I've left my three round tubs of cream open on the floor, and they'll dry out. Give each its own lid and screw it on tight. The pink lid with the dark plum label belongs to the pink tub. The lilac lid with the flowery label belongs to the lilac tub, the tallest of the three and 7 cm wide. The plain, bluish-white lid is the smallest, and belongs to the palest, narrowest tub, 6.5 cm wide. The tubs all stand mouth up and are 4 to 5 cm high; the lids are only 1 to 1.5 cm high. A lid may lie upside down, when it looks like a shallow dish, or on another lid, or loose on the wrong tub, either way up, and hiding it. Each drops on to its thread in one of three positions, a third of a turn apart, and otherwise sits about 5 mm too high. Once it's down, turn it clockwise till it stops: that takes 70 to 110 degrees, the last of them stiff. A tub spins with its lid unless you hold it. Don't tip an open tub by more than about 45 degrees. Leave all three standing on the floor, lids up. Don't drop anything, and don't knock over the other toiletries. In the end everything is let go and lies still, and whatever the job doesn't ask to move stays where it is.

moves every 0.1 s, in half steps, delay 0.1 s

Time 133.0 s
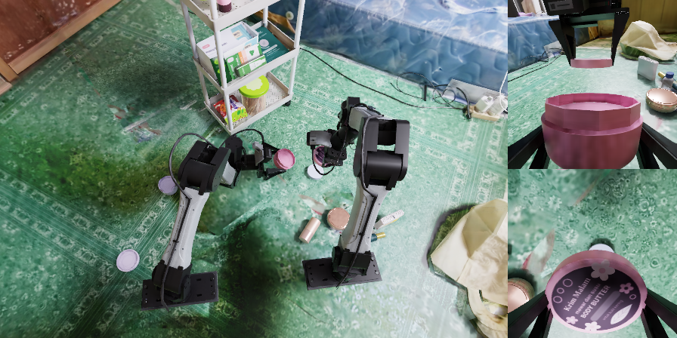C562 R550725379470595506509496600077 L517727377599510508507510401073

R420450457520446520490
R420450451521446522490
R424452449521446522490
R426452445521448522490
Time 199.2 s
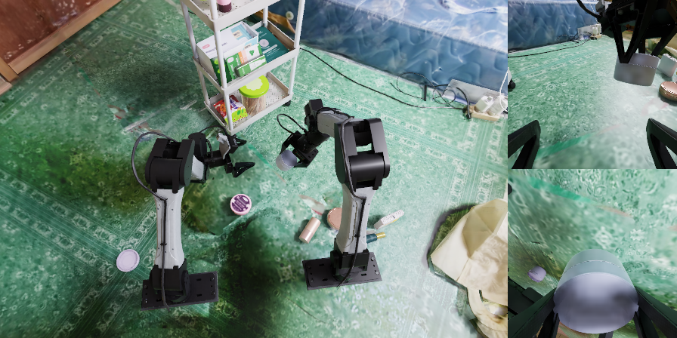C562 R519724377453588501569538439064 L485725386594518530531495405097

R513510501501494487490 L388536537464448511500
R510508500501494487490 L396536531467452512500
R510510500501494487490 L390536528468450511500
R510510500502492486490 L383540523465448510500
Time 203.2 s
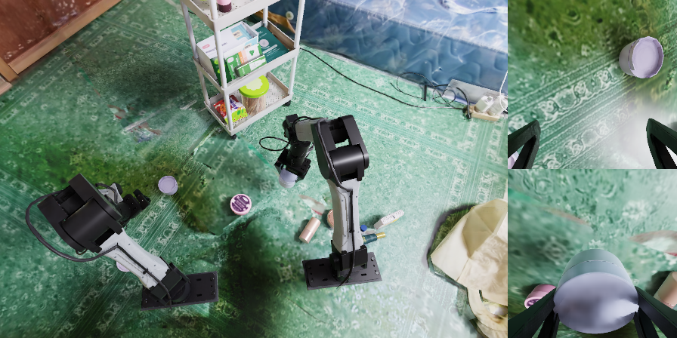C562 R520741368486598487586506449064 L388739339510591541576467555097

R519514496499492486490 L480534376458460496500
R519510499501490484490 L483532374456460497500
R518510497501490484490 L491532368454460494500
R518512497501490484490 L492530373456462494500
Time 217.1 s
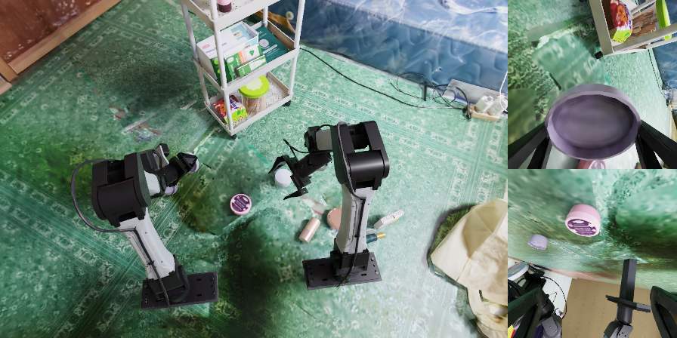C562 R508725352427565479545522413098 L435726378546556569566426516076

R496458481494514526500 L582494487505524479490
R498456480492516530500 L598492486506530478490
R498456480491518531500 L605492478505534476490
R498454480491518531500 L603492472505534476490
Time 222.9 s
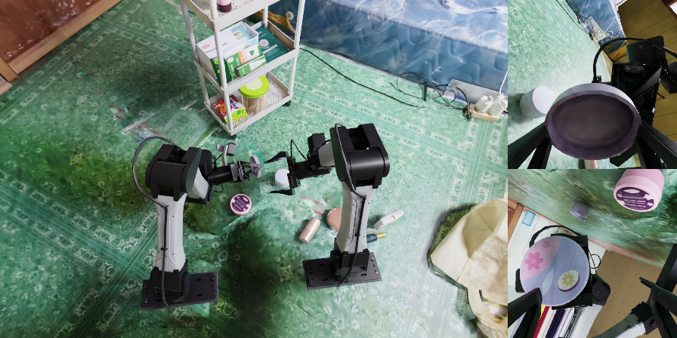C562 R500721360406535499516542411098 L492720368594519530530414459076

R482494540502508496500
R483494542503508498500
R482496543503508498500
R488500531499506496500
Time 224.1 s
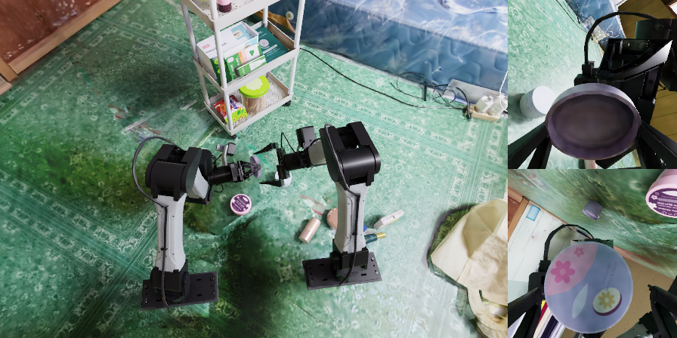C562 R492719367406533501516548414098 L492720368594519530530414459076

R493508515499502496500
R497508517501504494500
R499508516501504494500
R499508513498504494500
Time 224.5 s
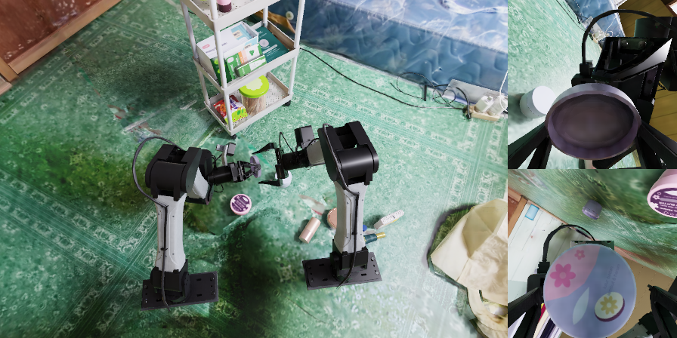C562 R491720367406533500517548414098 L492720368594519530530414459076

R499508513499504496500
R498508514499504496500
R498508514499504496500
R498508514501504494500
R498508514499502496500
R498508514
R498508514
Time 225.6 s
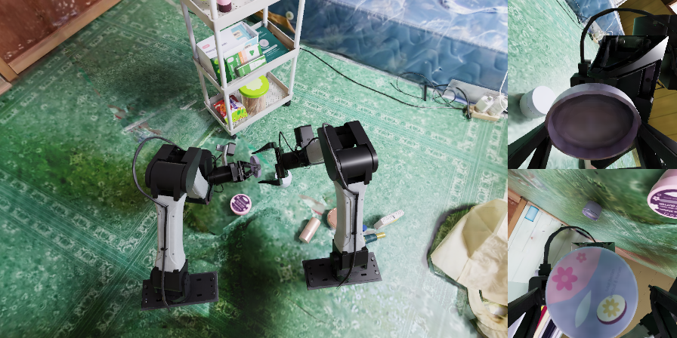C562 R491720368406533500517547414098 L492720368594519530530414459076

R499506508
R499506508
R499506508
R499506508
R500504507
R501504504
hold
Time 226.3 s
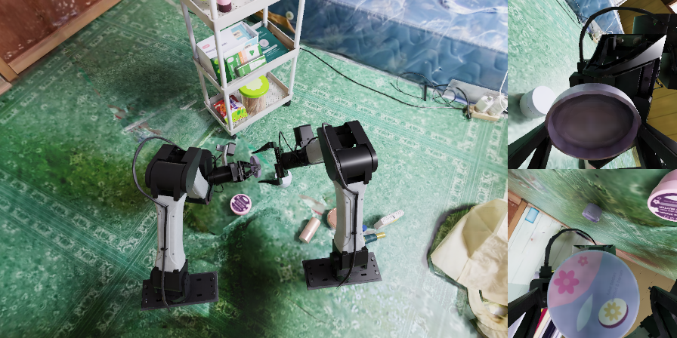C562 R491720369406534500517548414098 L492720368594519530530414459076

hold
hold
hold
R500500503500502500460
R500500503500502500460
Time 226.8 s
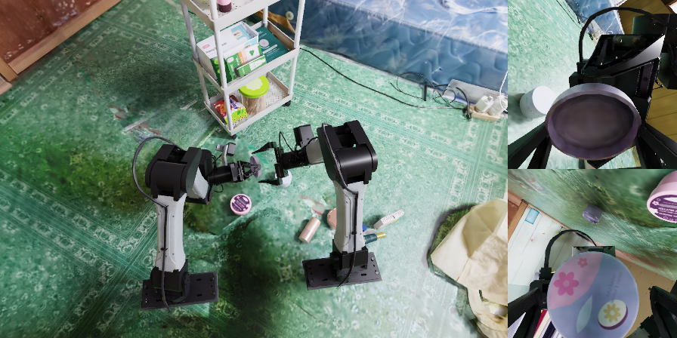C562 R491721369406535501517548414087 L492720368594519530530414459076

R500500500499502498460
R500500497499500498460
R500500497499500498460
R500500500499500498460
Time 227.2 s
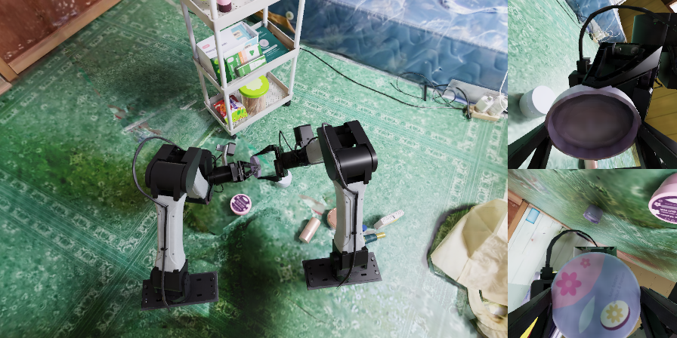C562 R491721369406535501517548414076 L492720368594519530530414459076

L500500500500500500523
L500500500500500500523
R502500499 L494500499501500502519
L490498497
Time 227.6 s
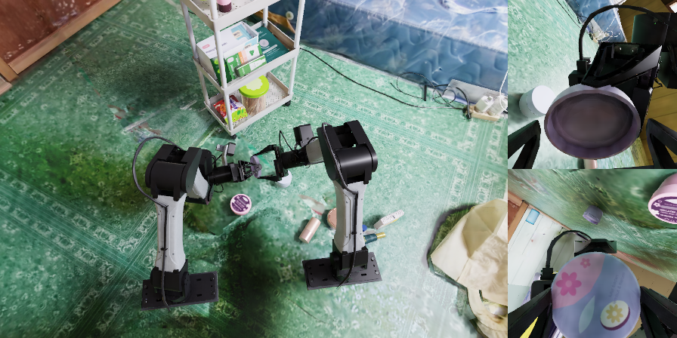C562 R491721369406535501517548414076 L492720368594519530530414459097

L469494491
L445486483
R506500501 L426484487501496502500
R510500503 L424486491502494503500
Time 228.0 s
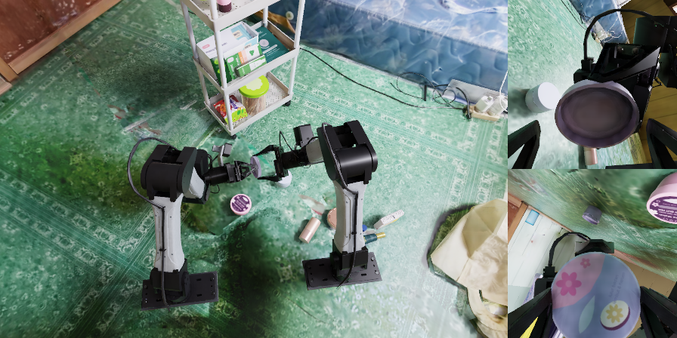C562 R491721369407536501517547413076 L487720368593520531532413462097

R521504509506500498490 L440494506500490507500
R529508513512498496490 L454502518498488511500
R522514514525494490490 L461508528496484515500
R511520515539490482490 L457506543498480518500
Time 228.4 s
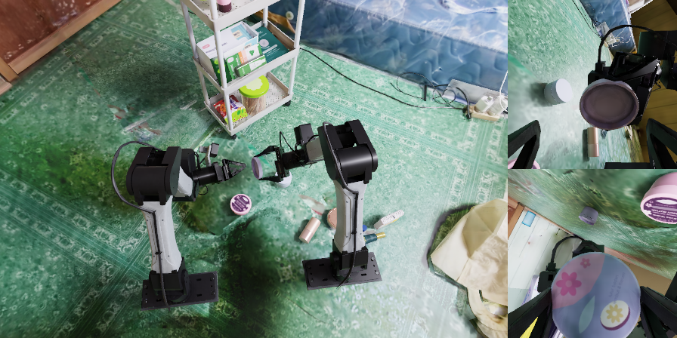C562 R493722369407538499520546414076 L478721368590526535537412470097

R498522511545486477490 L452502552500478520500
R496524508548484475490 L447500553501478522500
R490524507549482472490 L446502549499478523500
R491522509549482472490 L444504545499478523500
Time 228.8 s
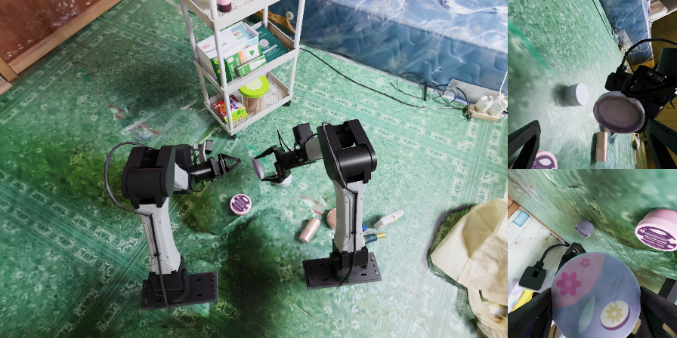C562 R493726370412547501530559425076 L471724374583537541548414481097

R493518510550480471490 L442504542498480524500
R494516512550480471490 L439504539496480525500
R495512514552478472490 L437502536496482525500
R497510517552476472490 L436502534496482525500
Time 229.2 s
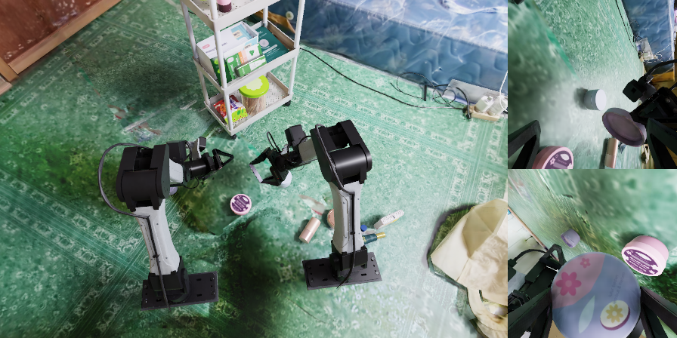C562 R491731369419559503547567442076 L464726378574550545558419494097

R498508518553476471490 L435504530494484526500
R497506520553476471490 L433504526493484527500
R497504520550474471490 L432502522494486529500
R500504517550474471490 L429502522494486529500
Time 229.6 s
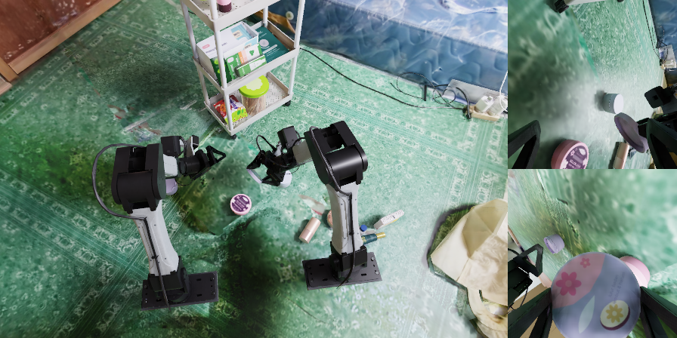C562 R490735369427569506562569464076 L455729380564562545567426507097

R502504520550474471490 L427502516492488530500
R502504520549472469490 L424504511489488530500
R503504518547472469490 L423504506489490530500
R503504518547472469490 L421504503488490531500
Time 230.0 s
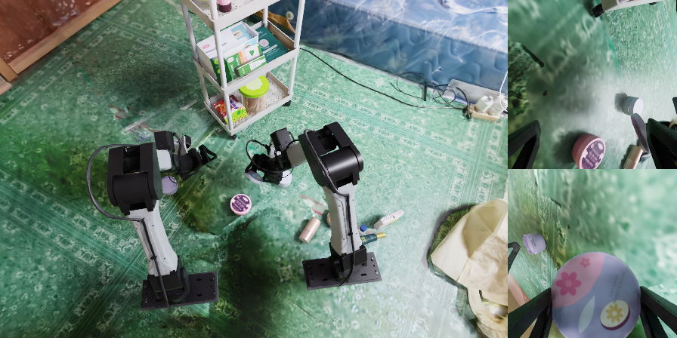C562 R489739370437577511576564487076 L446732380552575541575437519097

R502504520547472469490 L422506497486492532500
R504506519544470468490 L420508491483494532500
R507510517543470467490 L421510486483494532500
R507512517543470467490 L420514481481496531500
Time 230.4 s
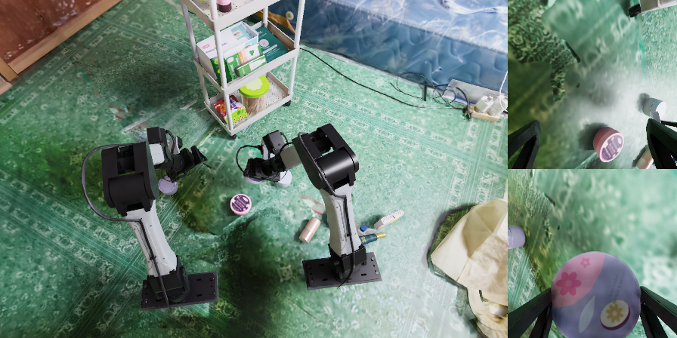C562 R488741371446582518584553511076 L435733378540586533582451530097

R509516516540470466490 L421520473477498529500
R511522512537470466490 L419522470475500530500
R514528509535470463490 L421530463474500529500
R516532505533470461490 L424538454470502527500
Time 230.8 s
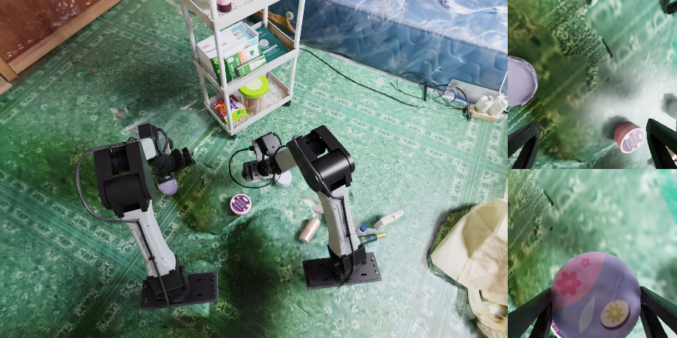C562 R487743374454585527587536534076 L425733374527593523587466536097

R515532504532470459490 L427544447466502525500
R515530504532472459490 L427544444464504526500
R512538506527478466490 L429540443465506523500
R509546509523482471490 L429538440465508523500
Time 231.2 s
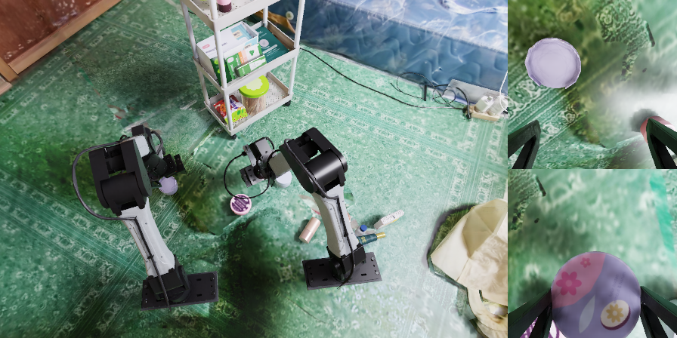C562 R486746375464586535584514552076 L415736366516598507590482540097

R503560510516492481490 L440538457472508520500
R493562517513498491490 L448538473478510518500
R487556519509502496490 L466538497489512515500
R486548518507504500490 L474534509495512511500
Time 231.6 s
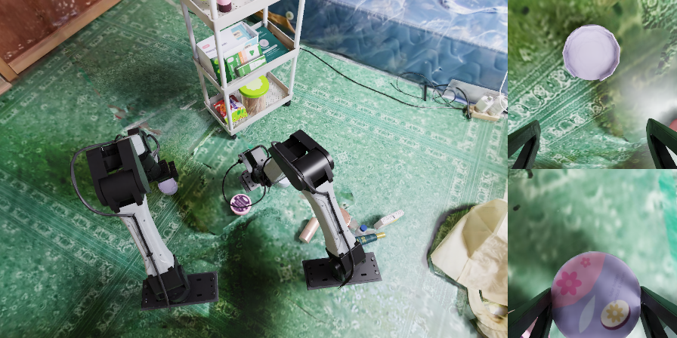C562 R485756376468586540582503558076 L408739362508600495592495538097

R488534514507506500490 L483532510497510507500
R493526510506506501490 L487532517500508507500
R499518508506506501490 L490532517500508507500
R501514509504506502490 L491530514499508506500
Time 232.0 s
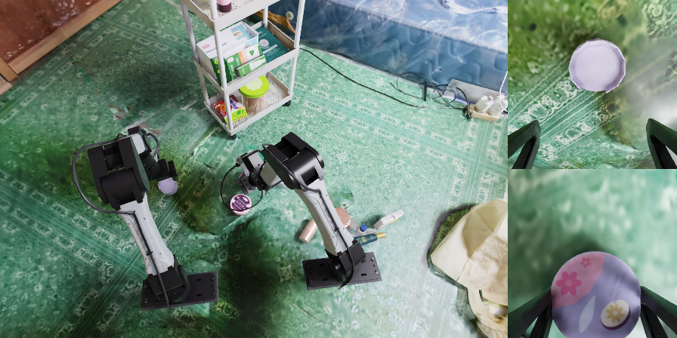C562 R483762378468585542581501558076 L405740365504600497594498534097

R503512508504506502490 L494530512498508504500
R502510506501506502490 L499528508498506504500
R504508505501506502490 L499528508498506504500
R504508505501506502490 L501528509498506504500
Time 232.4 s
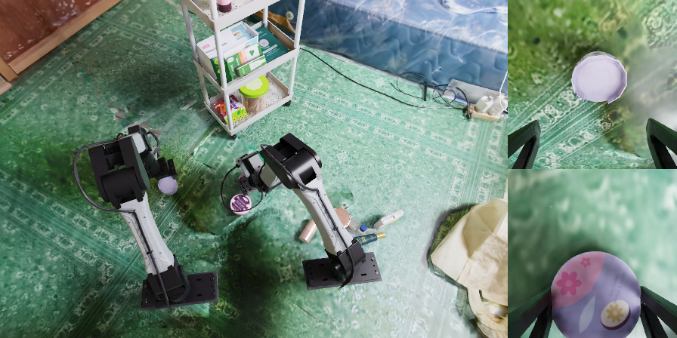C562 R482764378468584543582501558076 L404741367502600499595499533097

R504510505504506502490 L498530511498508504500
R504510505503506500490 L500530507497506502500
R506508501 L501528502497506502500
R506508498 L500526497497504502500
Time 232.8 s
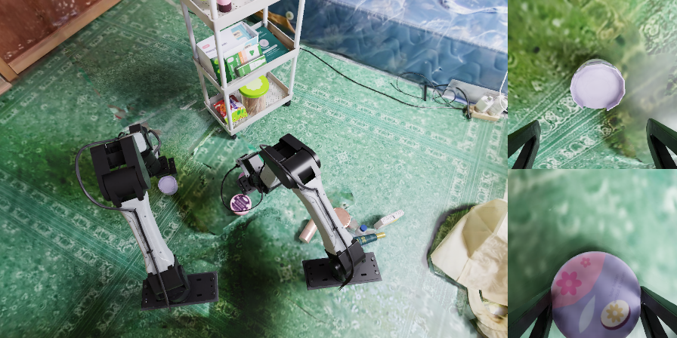C562 R482765379467583545582501558076 L404742370501600500595499531097

R506508498 L502524496496504501500
R506508498 L503524493494504502500
R506508498 L501524492494502502500
R506508498 L501524492494502502500
R506508498 L503524490493502500500
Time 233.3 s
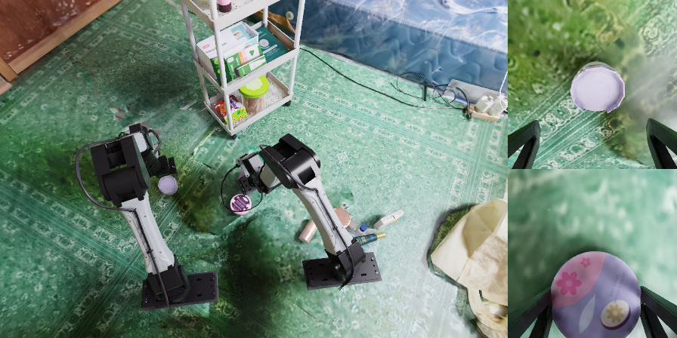C562 R482765379468583545582501557076 L404742370500600501595499530097

R504506499 L503524490493502500500
R503506498 L503524493493502500500
R503506498 L503524493493502500500
R505506496 L503524493494502502500
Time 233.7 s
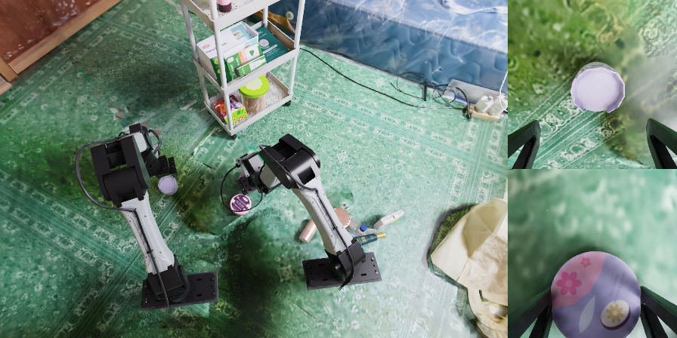C562 R482765379468583545583501556076 L403742371500600501595499530097

R503506498 L503526490493502500500
R503506498 L503526488493502500500
R503506498 L503526488493502500500
R505506496 L503526488493502500500
R503506498 L503526488493502500500
R503506498 L503526488493502500500
R505506496 L505522489493502500500
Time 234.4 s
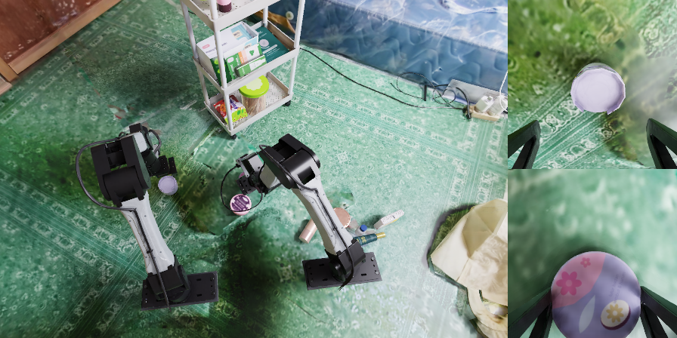C562 R482765379468583546583501556076 L403743370500600501595500530097

R503506498 L503514493
R505506496 L502506499
R503506498
R505506496
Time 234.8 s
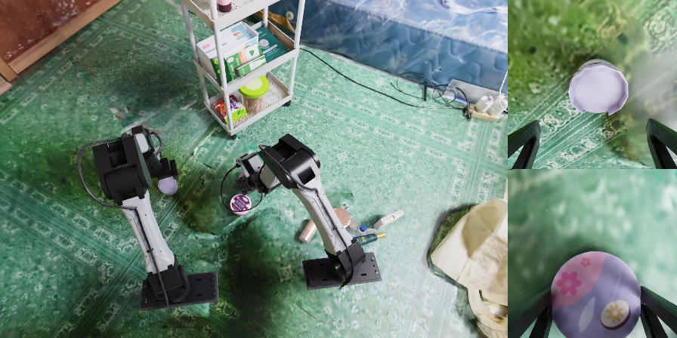C562 R482765379468583546583501556076 L404745369500600498595500530097

R503504498500500500523 L502514503
R505504496500500500523 L503526508
R505502496499500498519 L505542514
R505500496 L506550518
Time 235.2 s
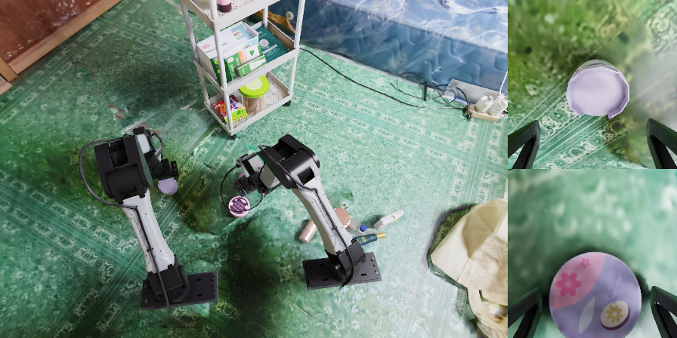C562 R482765379468583546583501556098 L404748369500600497596501529097

R505482496 L503548515
R505464496 L501542509
R502434499 L499528508
R496410505 L497520507
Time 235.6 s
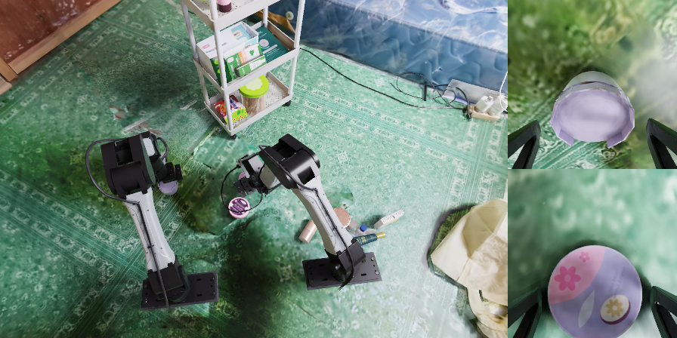C562 R483766378470585543583501556098 L405756370500600497596501528097

R489402515507500507500 L497512510
R478418524513500511500 L497506507
R475444520510502510500 L497502507
R481462514507502507500 L497500507
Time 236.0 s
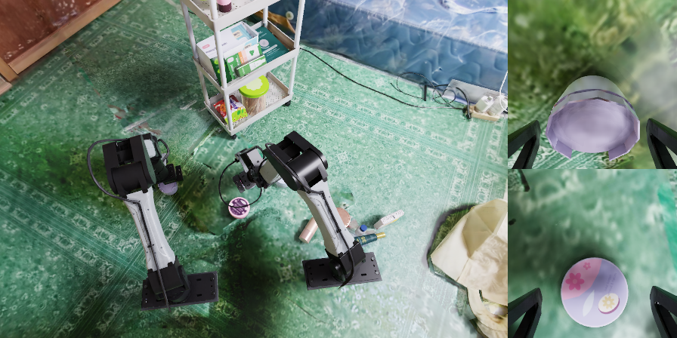C562 R482756379469584545583501555098 L405758371500600497596501528097

R475462520509502509500 L497500507
R471462528511502509500 L497500507
R469462532513502511500 L497500507
R471466528510502510500 L497500507
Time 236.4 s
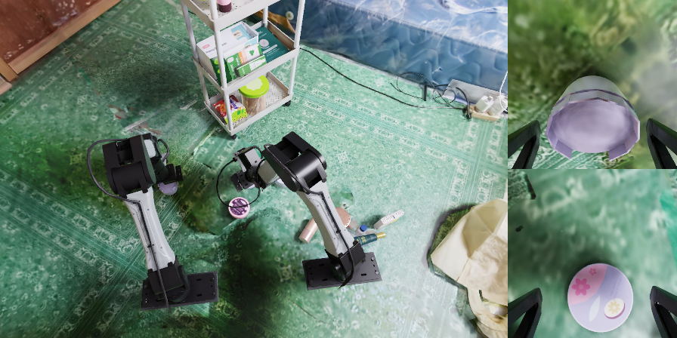C562 R479755381468582547583502555098 L405758371500600497596501528097

R481476518507502507500 L497500507
R485482516506502505500 L498500504
R482484516506502505500
R480486517505502506500
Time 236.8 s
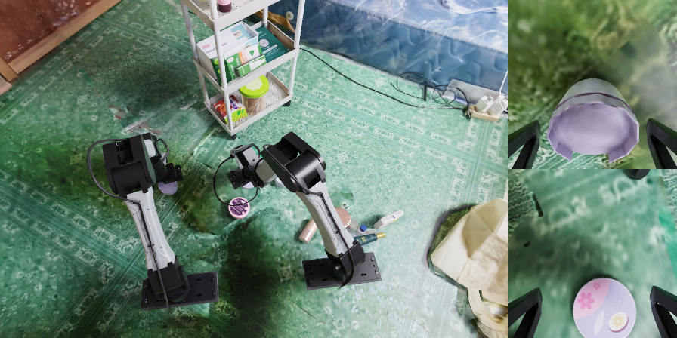C562 R476753383466580550584502555098 L405758371500600498596501528097

R483486515505502506500
R489488513504502505500
R494488509
R494488509
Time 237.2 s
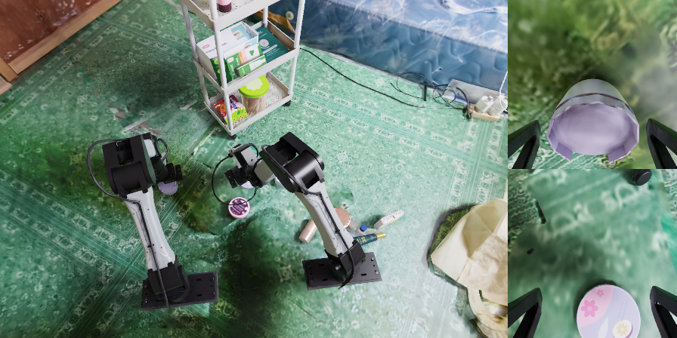C562 R475753384465579551584503554098 L405758371500600498596501529097

R496488508
R494488509
R496488508
R496488508
R496488508
R496488508
R496488508
R496488508
R495490506
R496490505
R498492504
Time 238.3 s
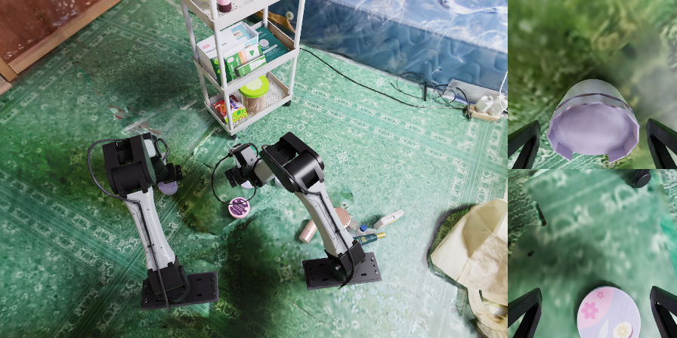C562 R474752384465578551584503554098 L405758371500600498596501529097

R498492504
R498492504
R498492504
R498492504
R498494504
R498494504
R500494503
R498494501
R498494501
R500494503
R500494503
R498494501 L500500500500500500460
R498494501 L500500500500500500460
R500494503 L500500500500500500460
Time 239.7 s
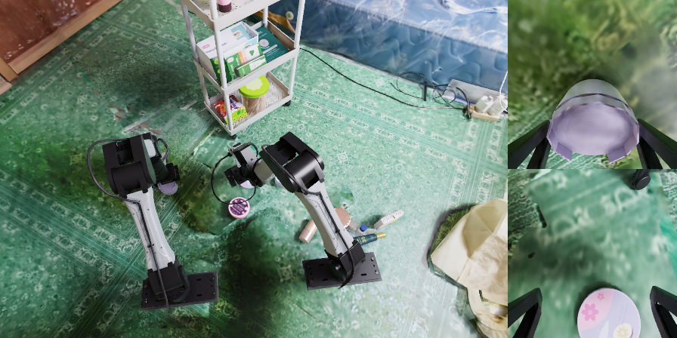C562 R474752385464578551584503554098 L405758372500600498596501529073

R498494501 L500500500500500500460
R498494501 L500500500500500500460
R498494501 L500500500500500500460
R500468503
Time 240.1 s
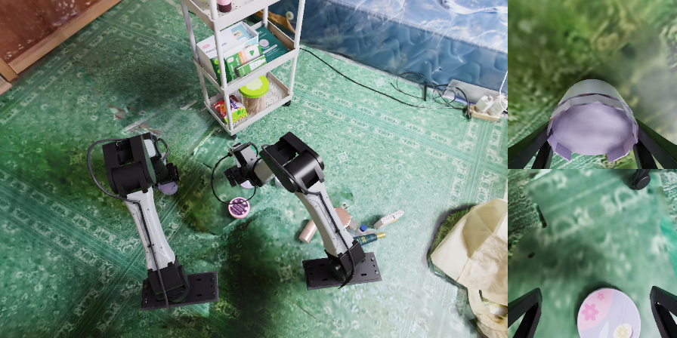C562 R474752385464578551584503554098 L405758372500600498596500529070

R500442503
R491416504502494506500
R479394512506488515500
R471412508506476523500
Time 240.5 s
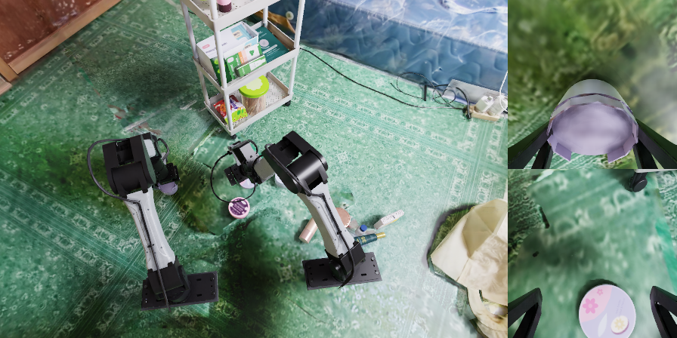C562 R474746385465579550584503554098 L405758372500600498596500529070

R466440497504464526500
R470460492504458529500
R475464489504454529500
R478468479506452528500 L500474500
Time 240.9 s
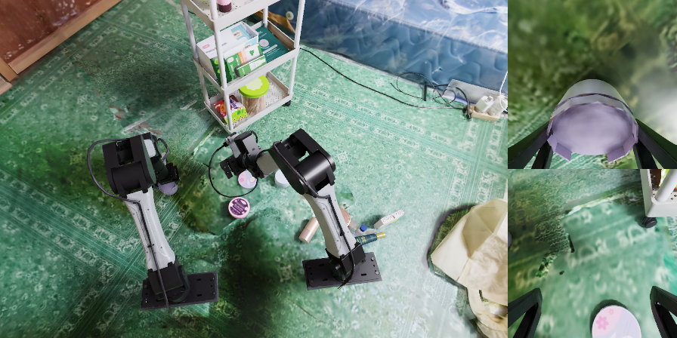C562 R468736387448570548575512564098 L405758372500600498596500529070

R480474472506450528500 L500448500
R487482468506454525500 L500420503
R493494463505456521500 L497390510
R498504460503460518500 L491368529512500503490
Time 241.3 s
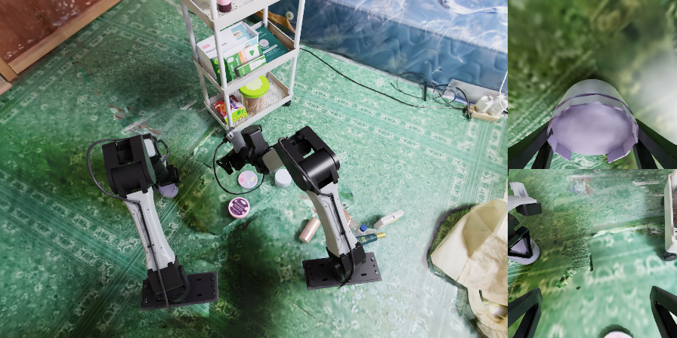C562 R463729388429557541559517579098 L406756368502600492596500529070

R503510456503460515500 L510366535520500498490
R507514455503460515500 L532378534523502491490
R511518457502466513500 L543398526521502488490
R511516457504466512500 L569416510518502480490
